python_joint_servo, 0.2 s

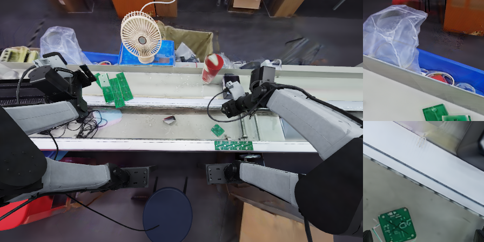R joints -10 85 48 -37 -9 -35, 294 -256 55, 30 11 -95, 43 -90 3, 74. L joints 24 98 41 42 0 0, 433 424 148, 88 39 -26, 41 -91 0, 98. Camera 63 -1 559, 31 -4 -95, -4 -100 3
right.servo_j([-0.183, 1.478, 0.841, -0.654, -0.160, -0.611])
right.gripper.move(0.074)
left.servo_j([0.420, 1.705, 0.720, 0.725, 0.007, 0.000])
left.gripper.move(0.098)

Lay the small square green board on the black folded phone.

right.servo_j([-0.167, 1.456, 0.724, -0.620, -0.156, -0.758])
